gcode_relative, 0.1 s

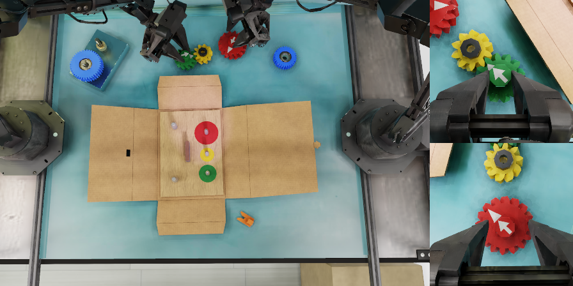R 273 -86 61, -15 47 -87, 95 30 -1, 47. L 229 54 44, -30 -56 -77, -87 49 -1, 24. Camera -160 -29 823, 18 0 -98, 0 -100 0

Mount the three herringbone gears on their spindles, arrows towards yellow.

T1 G91 G1 X-0.1 Y-0.3 Z-2.9 A0.0 B0.0 C0.0 S47.5
T2 G91 G1 X0.0 Y0.0 Z0.0 A0.0 B0.0 C0.0 S0.0
